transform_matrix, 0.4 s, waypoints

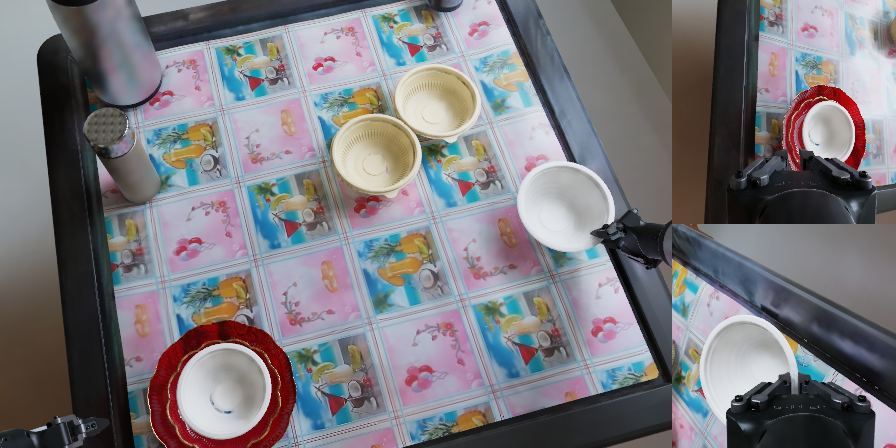R 379 -476 44, 47 13 -88, -75 -47 -47, 8. L 261 290 165, 22 -41 -89, 2 -91 42, 15. Camera 98 24 1038, 37 -9 -92, -25 -97 0
right matrix: 0.474 -0.747 0.466 0.379 -0.872 -0.471 0.132 -0.476 0.120 -0.469 -0.875 0.044; gripper: 0.008
left matrix: 0.976 0.017 0.216 0.261 0.105 -0.908 -0.406 0.290 0.189 0.419 -0.888 0.165; gripper: 0.015

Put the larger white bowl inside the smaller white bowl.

right matrix: 0.472 -0.745 0.472 0.382 -0.871 -0.475 0.123 -0.476 0.132 -0.469 -0.873 0.113; gripper: 0.000
left matrix: 0.976 0.017 0.217 0.261 0.106 -0.907 -0.407 0.290 0.189 0.420 -0.887 0.165
